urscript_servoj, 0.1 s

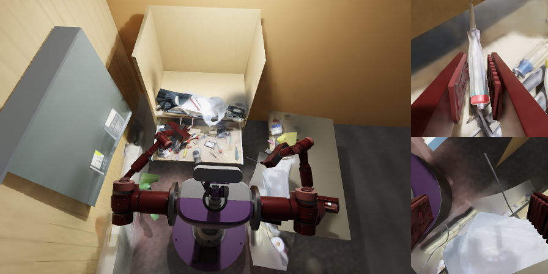R joints 120 -52 -93 -117 63 118 -18, 372 -333 104, 22 26 -94, 77 -64 0, 75. L joints 60 72 -50 -96 -31 58 -3, 598 188 42, 58 -48 -66, -64 -77 0, 15. Camera -189 33 1349, 49 2 -87, 5 -100 1
servoj([2.1003, -0.9110, -1.6242, -2.0369, 1.1023, 2.0611, -0.3108]) # right
rq_move(48) # right
servoj([1.0516, 1.2642, -0.8734, -1.6732, -0.5381, 1.0182, -0.0487]) # left
rq_move(214) # left

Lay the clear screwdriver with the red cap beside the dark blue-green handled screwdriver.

servoj([1.0660, 1.2488, -0.8854, -1.7127, -0.5327, 1.0292, -0.0597]) # left
rq_move(255) # left
